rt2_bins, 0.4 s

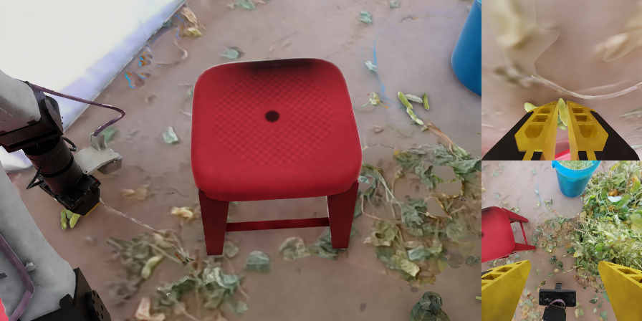R 274 -279 416, 48 1 -88, 0 -100 -1, 94. L 231 421 13, -6 1 -100, -37 -93 1, 11. Camera -24 7 687, 51 19 -84, 25 -97 -6

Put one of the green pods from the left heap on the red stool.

0 138 131 119 128 129 135 108 130 130 149 130 126 128 234
